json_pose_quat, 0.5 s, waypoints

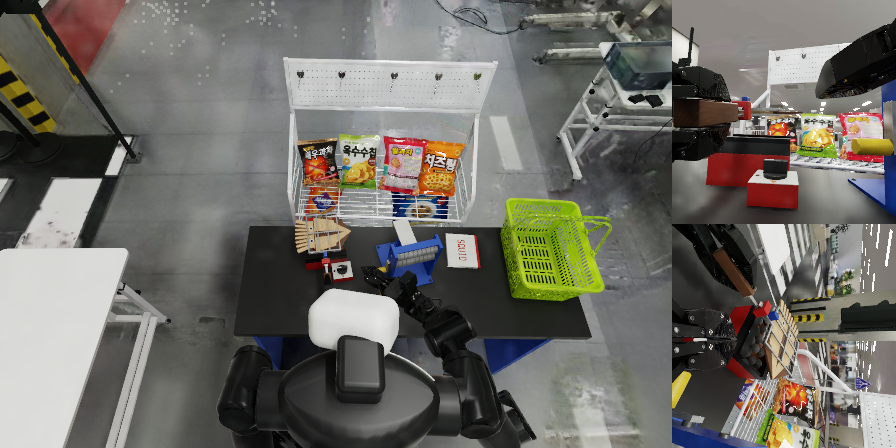R 431 -34 155, 64 72 -26, 75 -67 0, 0. L 408 86 125, 98 14 12, 13 1 -99, 24. Camera -124 31 1322, 53 2 -85, 3 -100 -1
{"right": {"position": [0.431, -0.034, 0.155], "rotation": [0.250, -0.724, -0.323, -0.556], "gripper": 0.000}, "left": {"position": [0.408, 0.086, 0.125], "rotation": [0.563, -0.501, 0.431, -0.496], "gripper": 0.024}}

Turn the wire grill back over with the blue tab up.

{"right": {"position": [0.430, -0.034, 0.155]}, "left": {"position": [0.409, 0.077, 0.096], "rotation": [0.546, -0.542, 0.450, -0.454], "gripper": 0.000}}
